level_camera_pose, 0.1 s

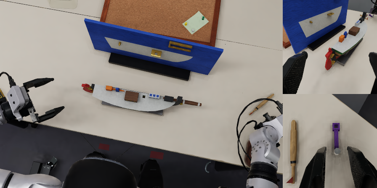R 414 902 154, 60 70 39, 54 1 -84, 29. L -233 779 212, 88 20 42, 43 0 -90, 81. Camera 940, 0 96 26, 100 0 0
R604726288560570539554501416029 L442695303588520542543500410081

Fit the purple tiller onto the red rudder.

R604726289559570539555501416029 L442695303588520542543500410082
